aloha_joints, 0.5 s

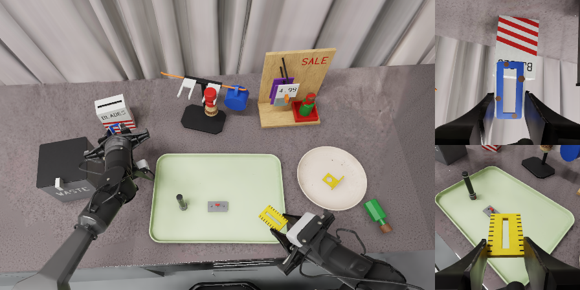R joints 44 35 -42 2 45 -2, 162 -142 169, 59 57 -57, 69 -73 -1, 37. L joints -20 81 -62 67 37 92, 425 259 167, 86 26 -44, -33 94 -8, 32. Camera 17 -8 848, 46 0 -89, -3 -100 -2
[-0.352, 1.422, -1.080, 1.178, 0.649, 1.611, 0.32, 0.767, 0.607, -0.734, 0.029, 0.784, -0.027, 0.37]

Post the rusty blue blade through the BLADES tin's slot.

[-0.281, 1.417, -1.076, 1.325, 0.561, 1.615, 0.21, 0.767, 0.607, -0.734, 0.029, 0.784, -0.027, 0.28]
